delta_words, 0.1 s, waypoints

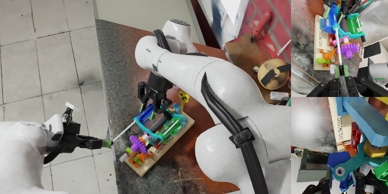R 8 1046 563, -28 86 -43, 71 -12 -69, 44. L -127 1020 437, 85 51 15, 51 -71 -49, 12. Camera 1208, 0 86 51, 100 0 0

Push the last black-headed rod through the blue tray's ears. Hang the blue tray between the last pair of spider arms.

R away 1 ccw 1 close 40 L right 4 down 2 away 6 close 12
